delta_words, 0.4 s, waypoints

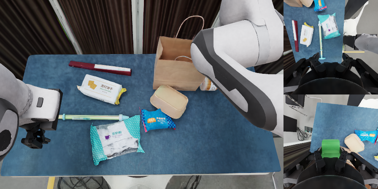R 285 570 337, 24 97 -1, -94 23 -26, 60. L -264 553 138, -2 100 0, -1 0 -100, 85. Camera 869, 1 92 39, 100 -1 0

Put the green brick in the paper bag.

R left 55 up 36 away 81 tipaway 3 cw 15 tipright 5 close 10
